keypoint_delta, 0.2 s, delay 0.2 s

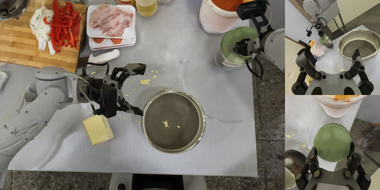R 274 690 251, -13 92 37, 97 4 25, 96. L -33 581 87, 99 14 -2, -10 51 -86, 120. Camera 855, -7 99 13, 100 7 0

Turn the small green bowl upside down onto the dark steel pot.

R499513500522501505476499494 L500500500499502496500498504
